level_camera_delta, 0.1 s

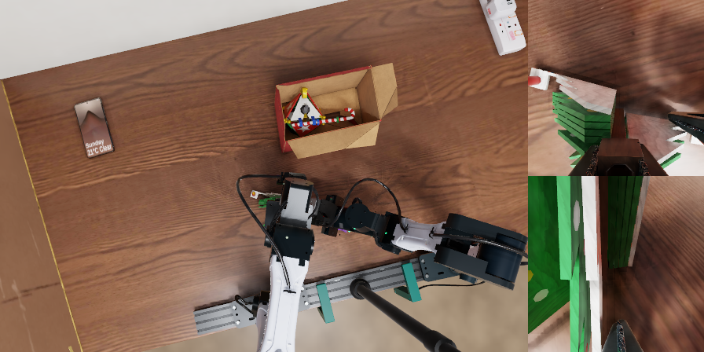R 110 1004 37, -84 50 21, 24 -1 97, 0. L 55 912 41, 2 95 30, 100 1 -9, 18. Camera 1043, 0 99 13, 100 0 0

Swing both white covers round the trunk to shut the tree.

R510502490508495496500 L496490510505469502482
